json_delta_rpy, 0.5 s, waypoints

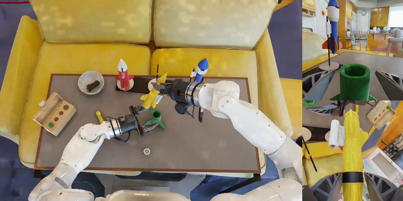R 468 -20 536, 44 69 -58, -40 73 56, 30. L 434 -12 301, 37 -93 1, -93 -37 0, 62. Camera -14 3 1459, 41 0 -91, 5 -100 2

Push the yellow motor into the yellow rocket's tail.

{"right": {"grip": 0.00}, "left": {"position": {"x": -12.7, "y": 46.4, "z": 17.4}, "rotation": {"roll": 5.1, "pitch": 9.0, "yaw": 17.3}, "grip": 0.78}}
